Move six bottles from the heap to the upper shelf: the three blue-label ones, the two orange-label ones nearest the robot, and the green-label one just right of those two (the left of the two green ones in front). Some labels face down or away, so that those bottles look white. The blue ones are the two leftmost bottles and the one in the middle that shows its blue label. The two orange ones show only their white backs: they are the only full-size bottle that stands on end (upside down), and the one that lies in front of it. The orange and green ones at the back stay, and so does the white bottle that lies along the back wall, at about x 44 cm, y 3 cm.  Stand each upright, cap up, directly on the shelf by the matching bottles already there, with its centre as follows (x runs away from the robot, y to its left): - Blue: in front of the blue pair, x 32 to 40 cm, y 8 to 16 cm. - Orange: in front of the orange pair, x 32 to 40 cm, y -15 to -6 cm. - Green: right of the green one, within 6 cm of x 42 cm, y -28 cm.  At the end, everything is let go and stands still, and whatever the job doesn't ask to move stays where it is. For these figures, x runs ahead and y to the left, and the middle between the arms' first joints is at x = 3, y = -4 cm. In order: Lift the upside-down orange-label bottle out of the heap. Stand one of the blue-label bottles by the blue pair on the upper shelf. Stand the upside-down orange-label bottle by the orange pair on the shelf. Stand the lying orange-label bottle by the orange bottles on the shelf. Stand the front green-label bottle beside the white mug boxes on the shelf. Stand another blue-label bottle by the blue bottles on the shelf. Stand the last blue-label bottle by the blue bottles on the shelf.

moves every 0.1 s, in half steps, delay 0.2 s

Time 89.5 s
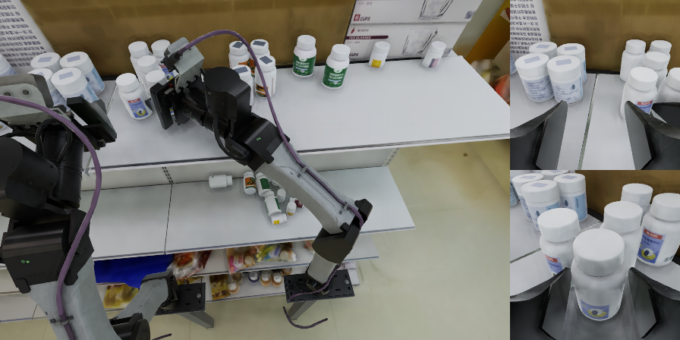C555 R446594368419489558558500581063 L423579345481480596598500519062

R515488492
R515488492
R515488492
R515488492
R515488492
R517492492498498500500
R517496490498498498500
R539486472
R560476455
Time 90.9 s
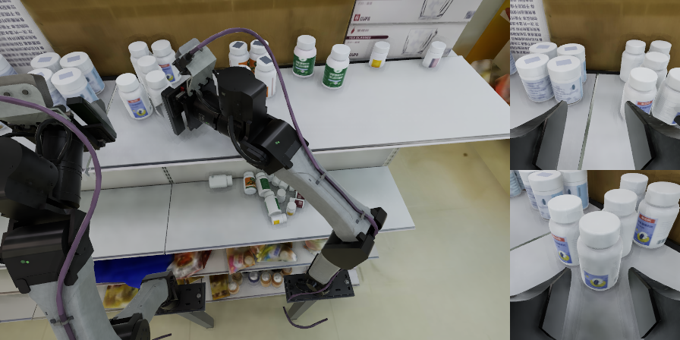C555 R455590361418493557558500582063 L423579345481480596598500519062

R549506476493506491500
R537560496486506480500
R533552496490504485500
R542518489
R552498484
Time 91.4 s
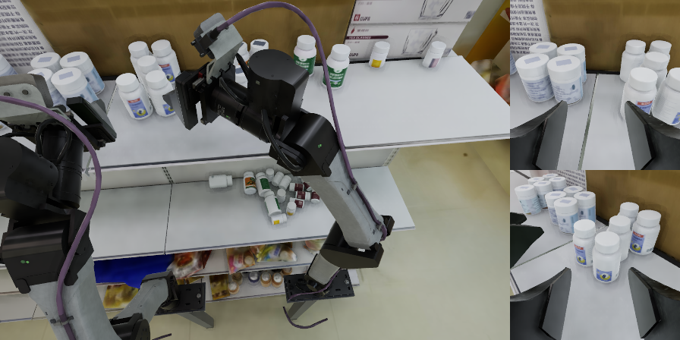C555 R464578352418490557557500582063 L423579345481480596598500519062

R552482482503502506500
R544480483505502507500
R532482488505500507500
R527488491504500504500
R529486491503500506500
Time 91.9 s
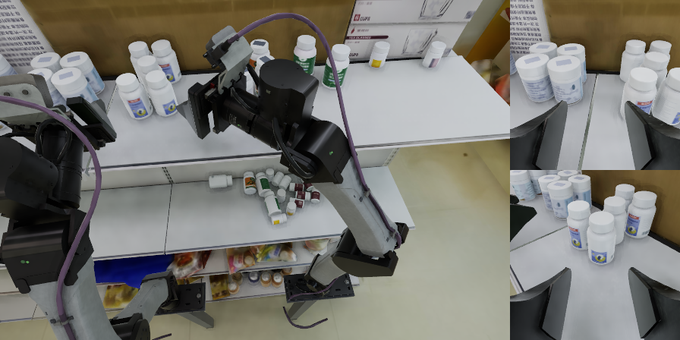C555 R469582350419494558558500581063 L423579345481480596598500519062

R529482489505500507500
R528478487505500509500
R525472489507500509500
R521472490505500509500
R519474492505500509500
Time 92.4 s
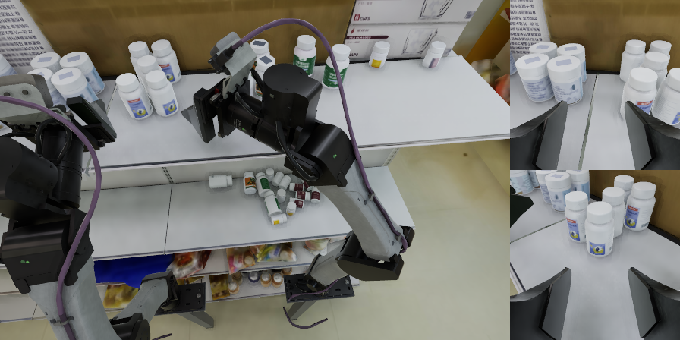C555 R471584350419496558558500581063 L423579345481480596598500519062

R519474494505500509500
R519474494505500509500
R519474494505500509500
R517474492505500509500
R517474492505500509500
R517474492505500509500
R515476494505500509500
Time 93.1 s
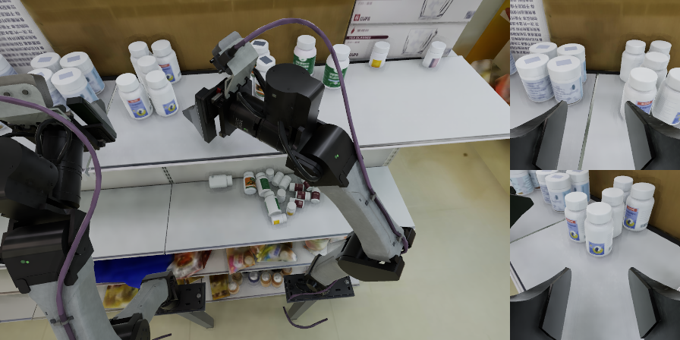C555 R471584350419496558558500581063 L423579345481480596598500519062

R515476494505500509500
R513478493505500509500
R513476493505500509500
R513476495505500509500
R511474495505500509500
R513474495505500509500
